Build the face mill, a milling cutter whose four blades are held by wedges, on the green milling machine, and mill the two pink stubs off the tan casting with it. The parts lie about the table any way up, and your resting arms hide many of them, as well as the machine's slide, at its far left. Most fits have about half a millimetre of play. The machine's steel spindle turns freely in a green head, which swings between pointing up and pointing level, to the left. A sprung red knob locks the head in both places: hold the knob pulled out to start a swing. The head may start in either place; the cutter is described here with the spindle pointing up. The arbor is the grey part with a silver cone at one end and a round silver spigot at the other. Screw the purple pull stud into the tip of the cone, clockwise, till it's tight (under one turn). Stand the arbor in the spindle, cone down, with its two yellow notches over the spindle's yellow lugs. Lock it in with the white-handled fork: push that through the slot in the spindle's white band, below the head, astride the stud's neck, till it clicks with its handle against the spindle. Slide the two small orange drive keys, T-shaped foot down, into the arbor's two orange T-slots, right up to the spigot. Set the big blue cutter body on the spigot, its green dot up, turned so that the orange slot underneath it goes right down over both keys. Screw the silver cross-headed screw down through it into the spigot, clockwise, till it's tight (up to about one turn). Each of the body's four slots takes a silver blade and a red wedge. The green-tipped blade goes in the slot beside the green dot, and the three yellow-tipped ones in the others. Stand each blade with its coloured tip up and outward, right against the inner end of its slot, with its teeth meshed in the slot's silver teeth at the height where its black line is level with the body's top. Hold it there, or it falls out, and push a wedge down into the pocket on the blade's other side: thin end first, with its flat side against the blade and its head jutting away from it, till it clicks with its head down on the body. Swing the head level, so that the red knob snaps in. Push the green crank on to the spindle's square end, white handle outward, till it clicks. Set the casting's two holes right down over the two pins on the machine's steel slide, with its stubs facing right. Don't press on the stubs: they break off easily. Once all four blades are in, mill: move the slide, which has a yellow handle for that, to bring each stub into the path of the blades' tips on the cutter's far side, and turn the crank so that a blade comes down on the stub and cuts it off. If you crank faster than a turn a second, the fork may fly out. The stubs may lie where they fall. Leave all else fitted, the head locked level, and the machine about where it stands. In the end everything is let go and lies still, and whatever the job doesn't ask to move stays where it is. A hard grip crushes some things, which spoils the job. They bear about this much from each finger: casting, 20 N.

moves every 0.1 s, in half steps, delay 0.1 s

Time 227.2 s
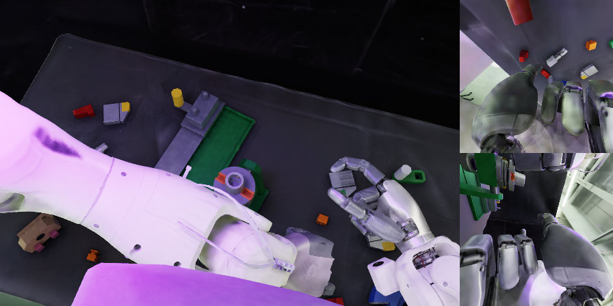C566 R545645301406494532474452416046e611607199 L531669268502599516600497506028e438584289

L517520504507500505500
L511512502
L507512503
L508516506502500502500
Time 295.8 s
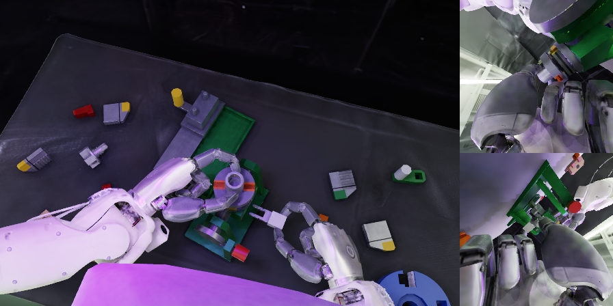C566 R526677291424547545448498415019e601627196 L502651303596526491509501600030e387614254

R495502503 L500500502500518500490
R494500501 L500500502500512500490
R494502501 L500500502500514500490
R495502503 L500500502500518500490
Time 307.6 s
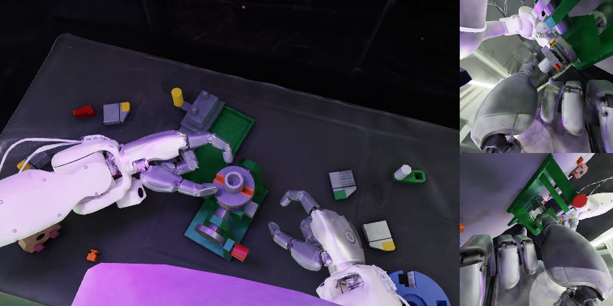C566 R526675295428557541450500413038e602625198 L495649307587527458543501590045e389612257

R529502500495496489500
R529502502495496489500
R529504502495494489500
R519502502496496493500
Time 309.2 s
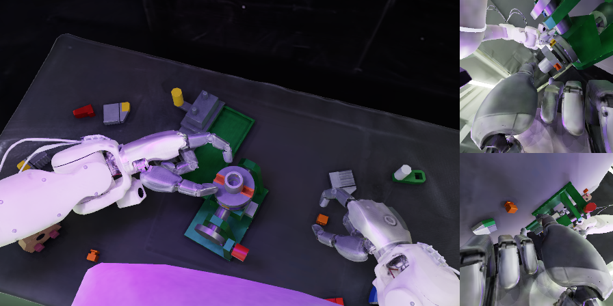C566 R546677295444579524462501408038e608614197 L495649307587527458543501590045e389612257

R515502501497498495500
R513502501499498496500
R509504502499498496500
R507506503499498494500
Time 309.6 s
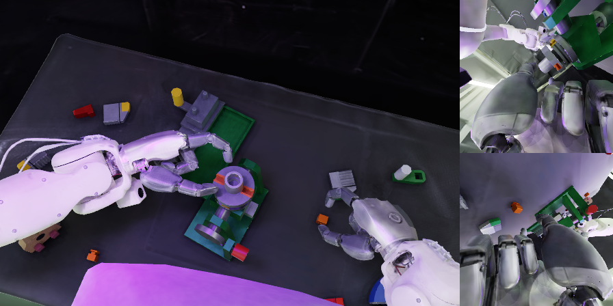C566 R549678295446582522463500407038e608613197 L495649307587527458543501590045e389612257

R506508501
R506508501499498496500
R504506501
R502504502498498498500
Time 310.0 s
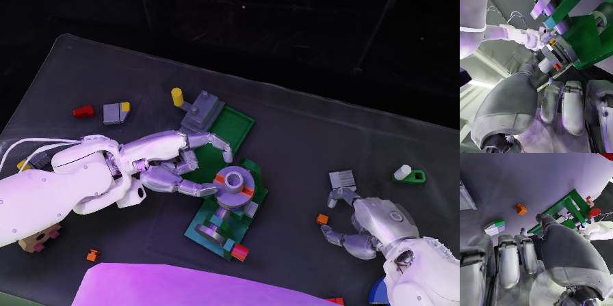C566 R550680296449583520464501407038e608613197 L495649307587527458543501590045e389612257

R502506502
R502506502499498496500
R504506501
R504504501
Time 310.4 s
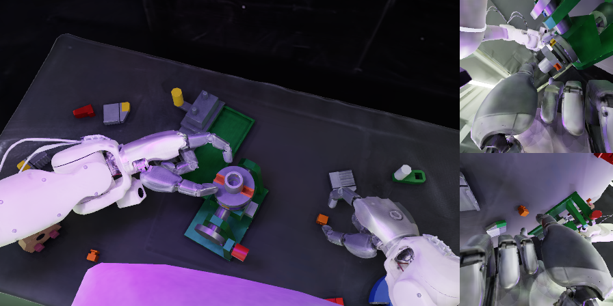C566 R551681296450585519466500406038e608614198 L495649307587527458543501590045e389612257

R502504502500498498500
R502506502499498496500
R502506502
R504506501497500497500
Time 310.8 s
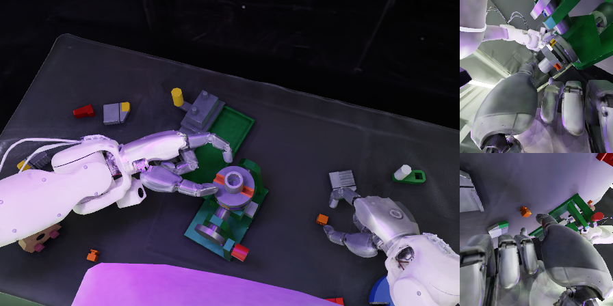C566 R552682296452586518466500406038e608614198 L495649307587527458543501590045e389612257

R504504501
hold
hold
hold
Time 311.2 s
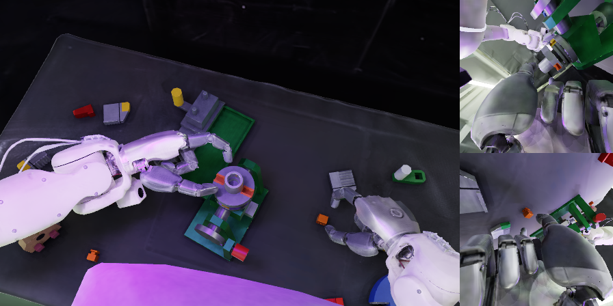C566 R553683296453586517466500406038e608614199 L495649307587527458543501590045e389612257

hold
R496506501
R492512502500498500500
R490512502
R492508502
R494508501
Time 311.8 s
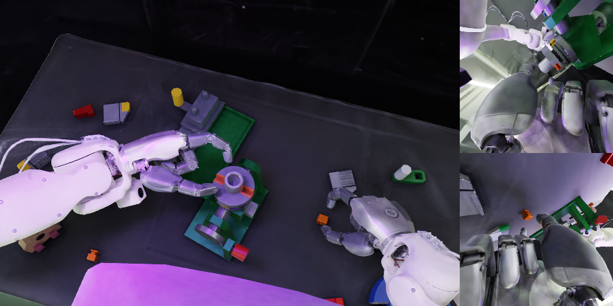C566 R551685297453587516467500405038e607615200 L495649307587527458543501590045e389612257

R497508503
R497508503
R496508501
R496506501
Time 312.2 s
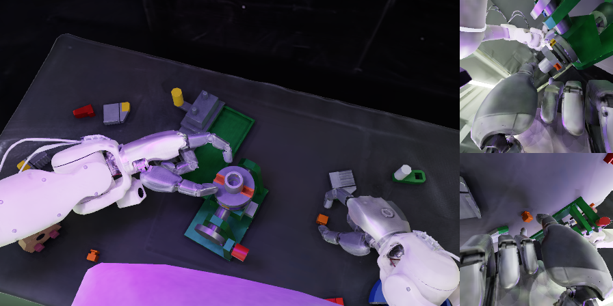C566 R550686297453587516467500405038e607616201 L495649307587527458543501590045e389612257

R496506501
R496506501
R498506502
R498506502
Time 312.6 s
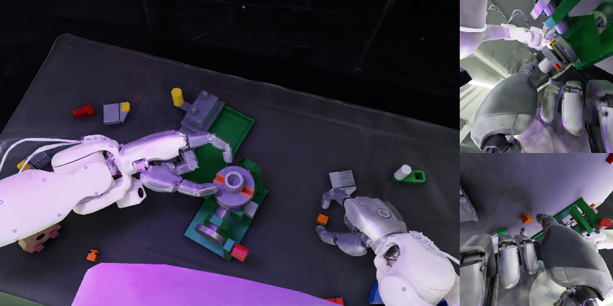C566 R549688297453587516467500405038e606617201 L495649307587527458543501590045e389612257

R496506501
R496506501
R498506500
R498506500
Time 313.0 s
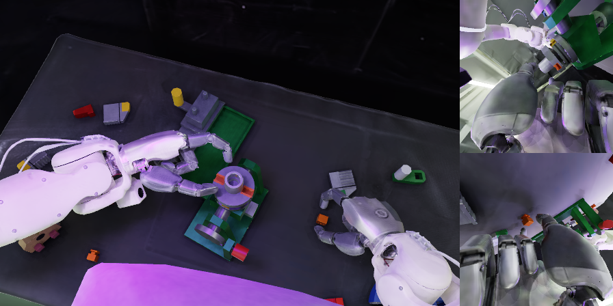C566 R549689297453587516467500405038e606618202 L495649307587527458543501590045e389612257

R496506501
R496504501
R500502502500500500461
R500500502500500500461
